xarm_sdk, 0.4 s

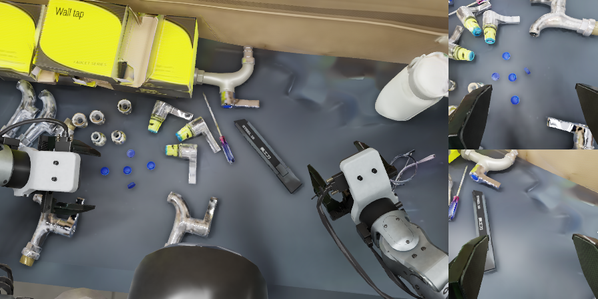R 254 -151 102, 69 43 -58, 53 -85 -1, 70. L 187 195 100, 2 -69 -73, -100 -1 -1, 70. Camera 121 -4 943, 15 2 -99, 11 -99 0
right.set_servo_cartesian([253.8, -151.3, 102.1, -179.3, -54.4, 31.4])
right.set_gripper_position(725)
left.set_servo_cartesian([186.7, 195.0, 99.5, -179.1, -43.5, -90.0])
left.set_gripper_position(724)

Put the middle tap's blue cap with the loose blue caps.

right.set_servo_cartesian([253.7, -151.4, 102.1, -179.3, -54.3, 31.4])
left.set_servo_cartesian([182.4, 200.6, 104.0, -180.7, -45.1, -82.8])
left.set_gripper_position(730)
